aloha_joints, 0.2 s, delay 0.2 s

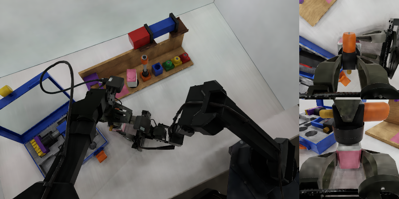R joints 38 50 38 -6 -73 1, 357 33 28, 68 68 -28, 69 -72 -4, 38. L joints -34 28 4 0 58 11, 369 44 101, -2 2 -100, -71 -70 0, 26. Camera 153 15 763, 31 -17 -94, -51 -86 -1
[-0.598, 0.496, 0.074, -0.008, 1.016, 0.191, 0.38, 0.658, 0.870, 0.667, -0.100, -1.268, 0.015, 0.56]

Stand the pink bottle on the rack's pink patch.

[-0.595, 0.497, 0.084, -0.018, 1.002, 0.052, 0.00, 0.657, 0.870, 0.667, -0.100, -1.267, 0.012, 0.00]
